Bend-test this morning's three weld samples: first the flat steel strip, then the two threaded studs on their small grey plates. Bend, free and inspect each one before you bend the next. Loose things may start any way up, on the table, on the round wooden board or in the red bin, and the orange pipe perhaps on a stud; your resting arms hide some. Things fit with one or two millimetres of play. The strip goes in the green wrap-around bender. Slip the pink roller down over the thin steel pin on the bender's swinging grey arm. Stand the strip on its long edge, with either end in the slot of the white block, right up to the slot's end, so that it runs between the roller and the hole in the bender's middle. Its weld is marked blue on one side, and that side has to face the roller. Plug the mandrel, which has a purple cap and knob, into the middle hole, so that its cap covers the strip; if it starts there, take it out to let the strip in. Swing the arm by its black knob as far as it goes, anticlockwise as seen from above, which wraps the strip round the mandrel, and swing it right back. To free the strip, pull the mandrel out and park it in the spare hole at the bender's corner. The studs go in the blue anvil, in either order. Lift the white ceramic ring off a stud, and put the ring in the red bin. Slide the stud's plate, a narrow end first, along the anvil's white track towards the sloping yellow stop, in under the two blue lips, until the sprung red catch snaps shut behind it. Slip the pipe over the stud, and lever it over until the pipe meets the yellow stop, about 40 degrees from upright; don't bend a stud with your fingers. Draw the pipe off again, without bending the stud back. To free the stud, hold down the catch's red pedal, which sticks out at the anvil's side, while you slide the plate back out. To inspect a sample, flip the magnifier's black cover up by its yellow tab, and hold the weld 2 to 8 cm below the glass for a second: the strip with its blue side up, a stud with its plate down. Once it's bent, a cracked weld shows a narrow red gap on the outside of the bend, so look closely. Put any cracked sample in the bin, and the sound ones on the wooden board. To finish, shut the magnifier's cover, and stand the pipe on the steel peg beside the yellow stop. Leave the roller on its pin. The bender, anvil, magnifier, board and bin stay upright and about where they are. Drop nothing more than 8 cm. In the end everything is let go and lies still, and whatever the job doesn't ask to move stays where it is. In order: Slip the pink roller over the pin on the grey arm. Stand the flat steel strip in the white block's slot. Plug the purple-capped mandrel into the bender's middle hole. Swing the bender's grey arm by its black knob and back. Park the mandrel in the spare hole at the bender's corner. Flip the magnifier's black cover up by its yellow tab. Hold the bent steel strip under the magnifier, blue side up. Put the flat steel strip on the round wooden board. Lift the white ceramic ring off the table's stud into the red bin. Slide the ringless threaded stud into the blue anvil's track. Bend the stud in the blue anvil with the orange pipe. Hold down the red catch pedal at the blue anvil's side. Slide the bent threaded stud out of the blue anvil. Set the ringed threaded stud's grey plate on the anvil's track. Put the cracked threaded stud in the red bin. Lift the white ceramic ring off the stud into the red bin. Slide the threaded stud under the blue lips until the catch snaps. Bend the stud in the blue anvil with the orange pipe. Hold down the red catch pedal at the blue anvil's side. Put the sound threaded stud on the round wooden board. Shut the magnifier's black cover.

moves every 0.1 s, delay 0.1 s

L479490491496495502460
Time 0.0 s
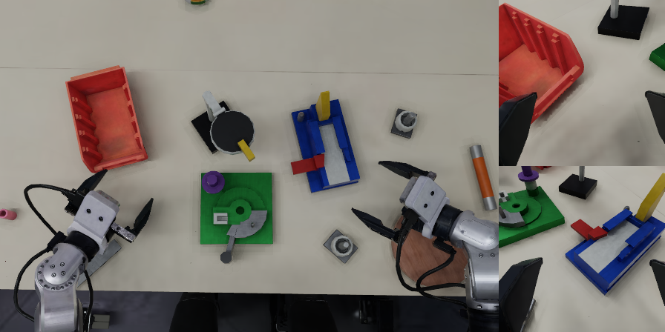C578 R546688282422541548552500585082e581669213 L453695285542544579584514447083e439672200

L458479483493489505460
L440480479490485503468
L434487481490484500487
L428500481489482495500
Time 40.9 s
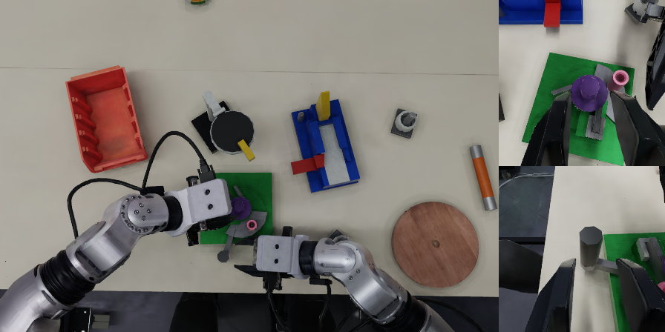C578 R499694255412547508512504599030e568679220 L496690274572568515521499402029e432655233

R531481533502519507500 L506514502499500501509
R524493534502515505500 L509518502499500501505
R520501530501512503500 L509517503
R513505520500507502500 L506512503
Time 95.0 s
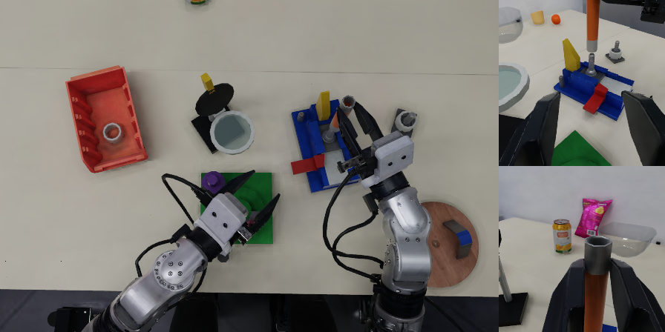C578 R534664307455496589589502545018e553684224 L508676282570519569571499429046e445679217

hold
hold
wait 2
R501502499
R503505498501500502490
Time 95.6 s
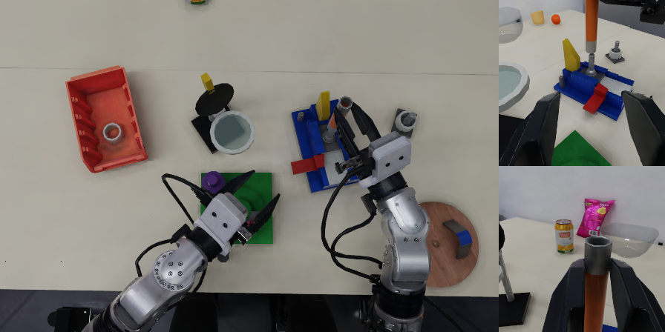C578 R533664307455496589589502545018e552684223 L508676282570519569571499429046e445679217

R502504498
R502502500
R501502500
R501505500
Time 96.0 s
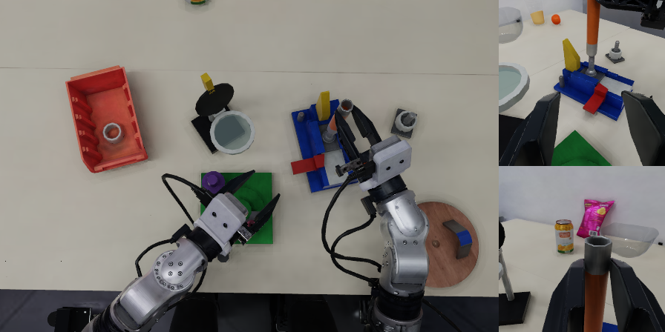C578 R533666306455495589589502545018e552685222 L508676282570519569571499429046e445679217

R501507500
R500508501
R500509501
R500509500
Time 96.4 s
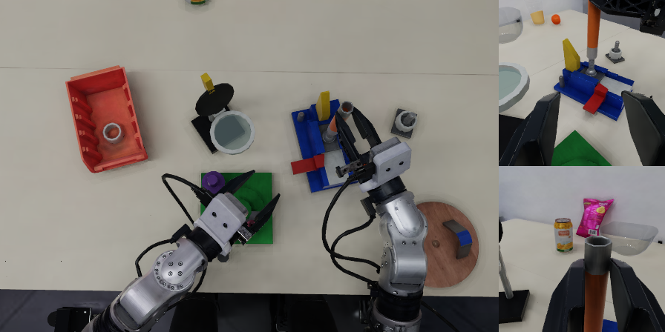C578 R534668306455495589589503545018e552685221 L508676282570519569571499429046e445679217

R500507500
R500507500
R500507500
R500507500
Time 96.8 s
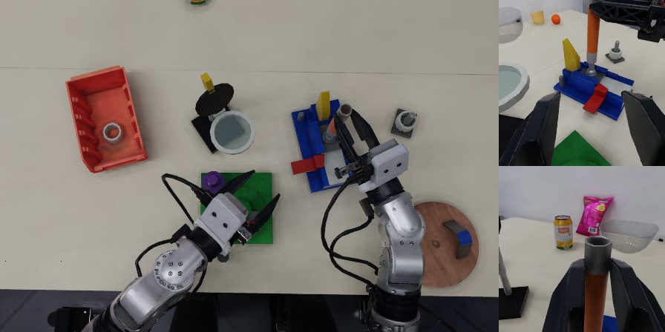C578 R534670306455495589589503545018e552685220 L508676282570519569571499429046e445679217

R499507500
R499508500
R500507500
R500507501
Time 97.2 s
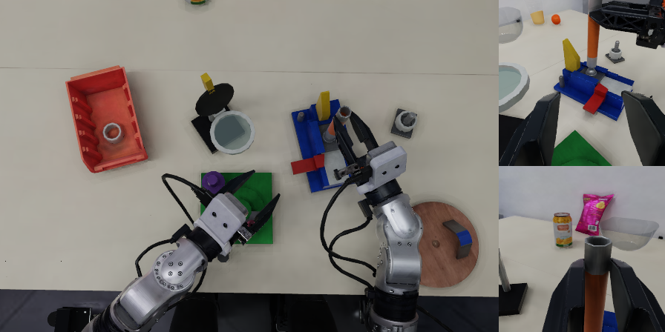C578 R534673306455494589589503545018e551685219 L508676282570519569571499429046e445679217

R500508500
R500507500
R500504500
hold
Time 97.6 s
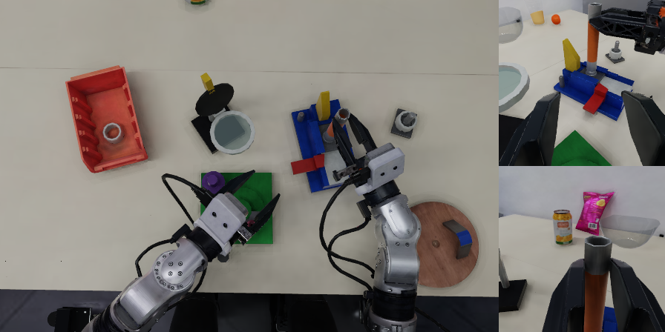C578 R534675306455494589589503545018e551685219 L508676282570519569571499429046e445679217

hold
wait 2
R499501503496500499490
R498501506493500498490
R498501508491500498490
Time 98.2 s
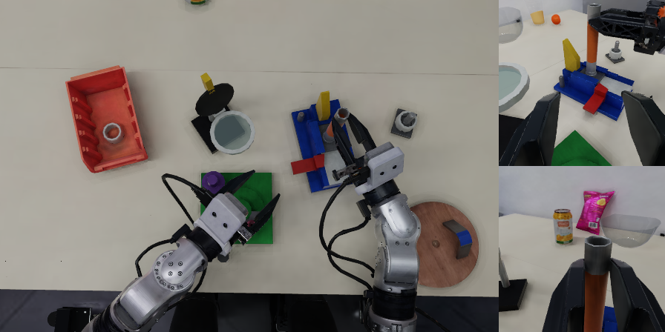C578 R534675307455498589589503545018e551685220 L508676282570519569571499429046e445679217

R498501507492500498490
R499501507492500498490
R499502508491500498490
R498502509490500498490
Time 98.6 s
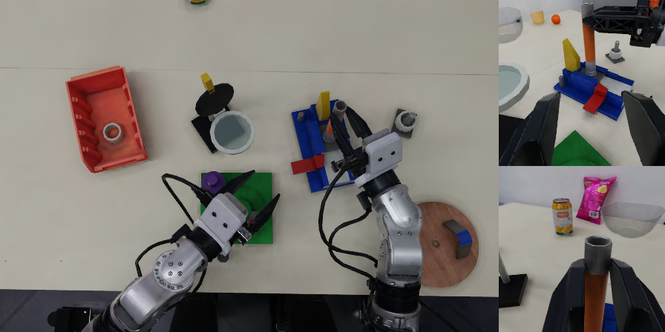C578 R533675310455507589589505545018e552684224 L508676282570519569571499429046e445679217

R499502508491500498490
R498503507491500498490
R498503507491500498490
R499503508491501498490
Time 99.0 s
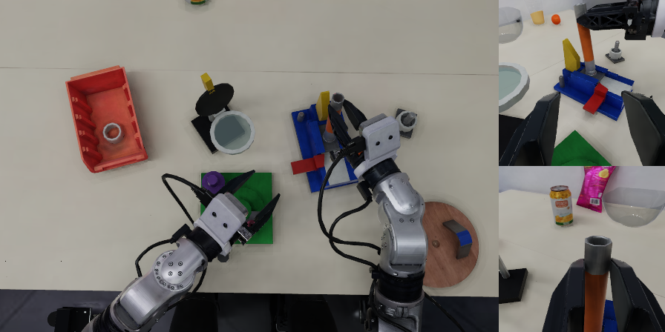C578 R532675312455517588589508544018e553682230 L508676282570519569571499429046e445679217

R499503507492501499490
R499504507491501499490
R498504508491500498490
R498505508490500498490
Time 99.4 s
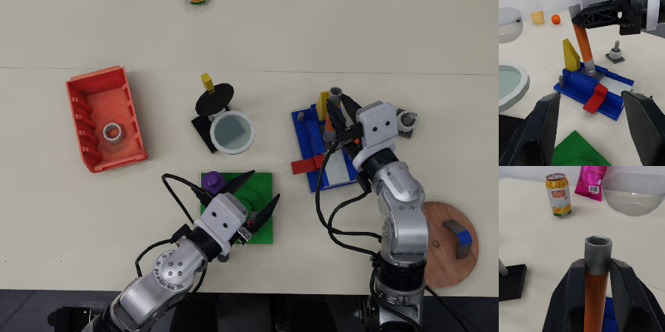C578 R532676315456527586590510543018e553680235 L508676282570519569571499429046e445679217

R498504507491500498490
R499504507491500499490
R499505507491500498490
R498505507491500498490
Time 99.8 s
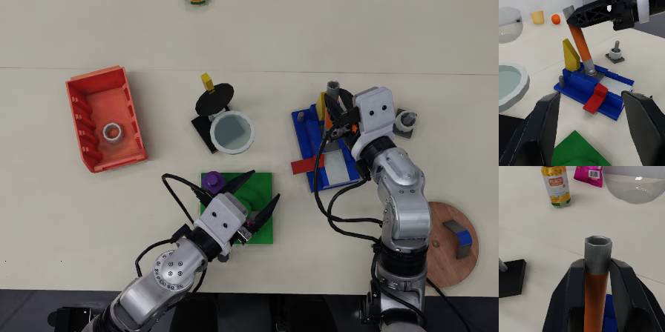C578 R531677317456536582590513542018e553676240 L508676282570519569571499429046e445679217

R498505506492500498490
R499505507491500498490
R499506507491500498490
R498506507490500498490
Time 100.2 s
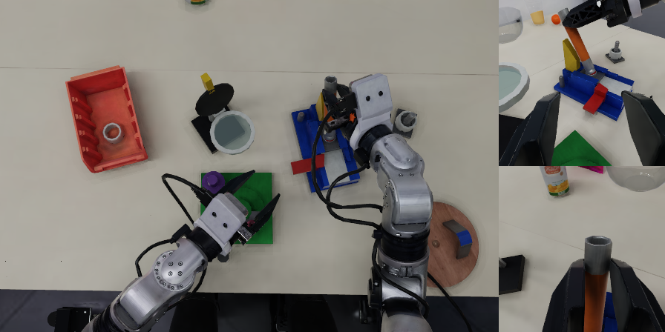C578 R531679319457545578590515541018e553673245 L508676282570519569571499429046e445679217

R499505506491501498490
R499505505492501498490
R499505505493500499490
R499505504493500499490
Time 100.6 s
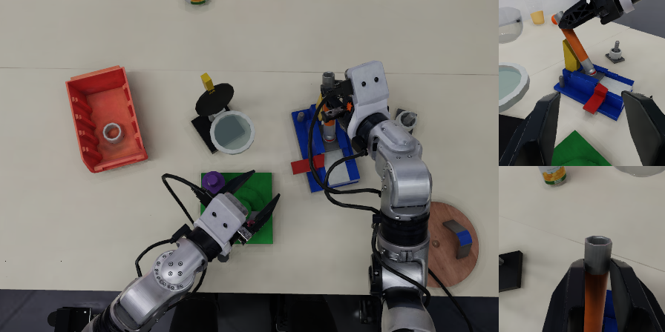C578 R531680321458553574590517539018e552669249 L508676282570519569571499429046e445679217

R499504504494500499490
R499504503494500499490
R499504503495500499490
R499503501496500499490
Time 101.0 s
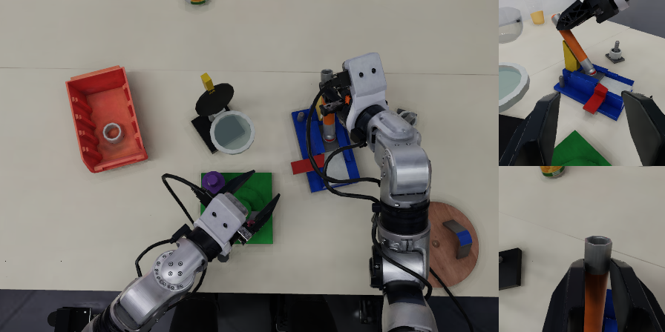C578 R530681322458557570590519539018e552666251 L508676282570519569571499429046e445679217

R500500500500500500490
hold
hold
hold
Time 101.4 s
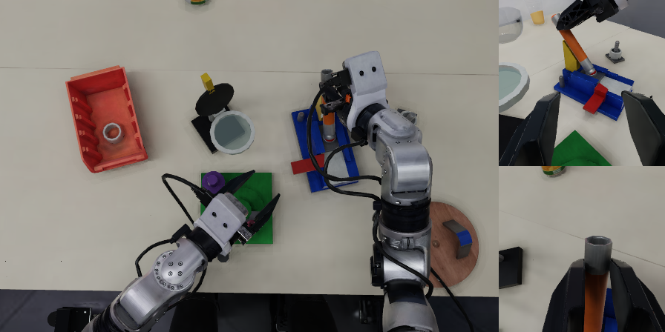C578 R530681322458557570590519539018e552666251 L508676282570519569571499429046e445679217

hold
R500499499
R500498497502501500490
R499494501
R499490505
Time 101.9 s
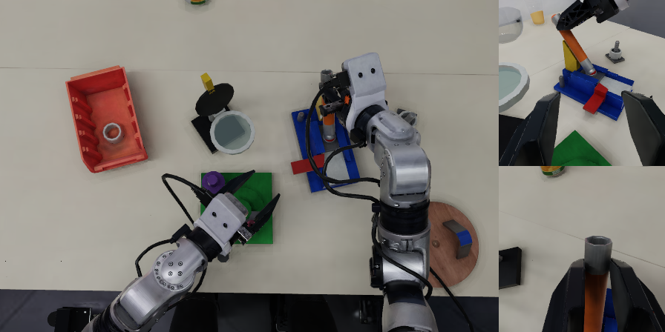C578 R530681322459557571591517539018e552665252 L508676282570519569571499429046e445679217

R498484511
R498478515
R498477515
R499479515
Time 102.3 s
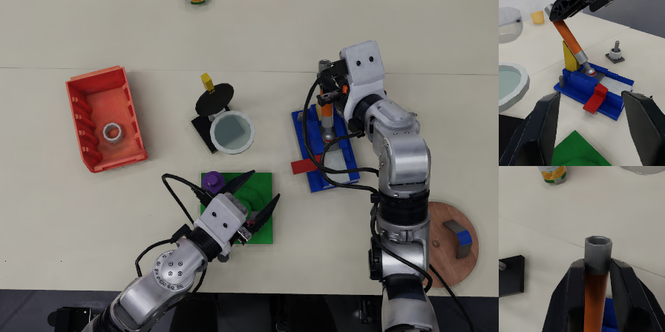C578 R529676326459557571591517539018e551661254 L508676282570519569571499429046e445679217

R500486510
R501491505
R502494502
R501493502
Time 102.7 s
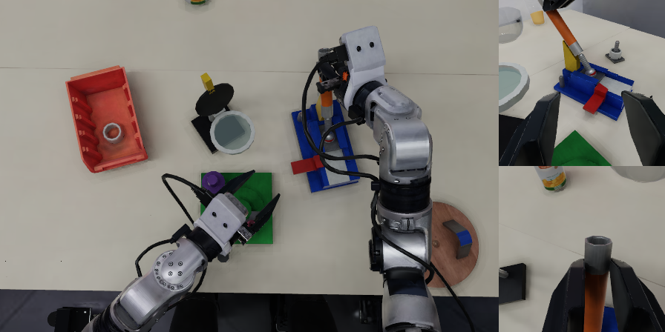C578 R528674328459558570591518539018e550658256 L508676282570519569571499429046e445679217

R501493502
R501493502
R500493502
R500495501
R500497501
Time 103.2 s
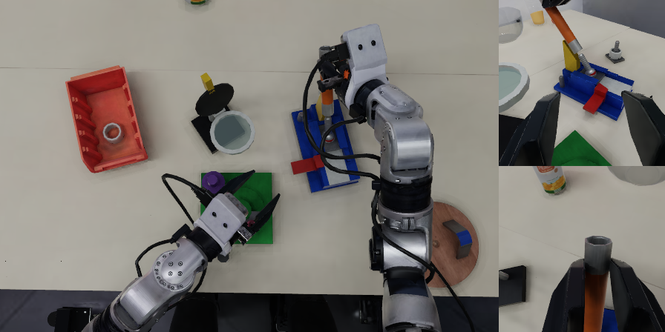C578 R529672328459557571591517539018e550657257 L508676282570519569571499429046e445679217

hold
hold
hold
hold
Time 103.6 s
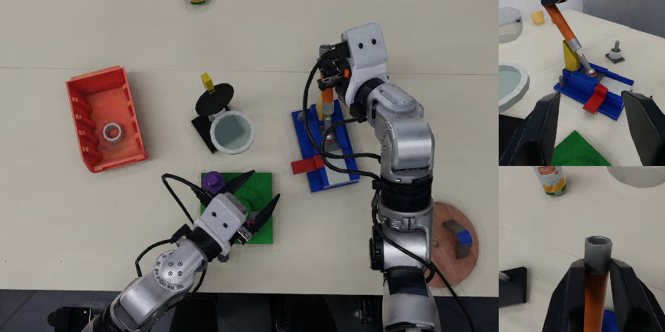C578 R529672328459557571591517539018e550659255 L508676282570519569571499429046e445679217

R494497489504499509490
R487492478509498519490
R483493479517496521490
R483493487524494519490
R488496491529495512490
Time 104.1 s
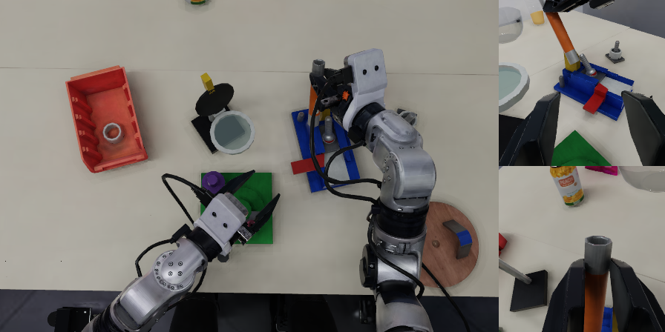C578 R525674322447536577585529544018e549670248 L508676282570519569571499429046e445679217

R488496490532495508490
R491498488530498502490
R493501488528500499490
R496503491522503496490
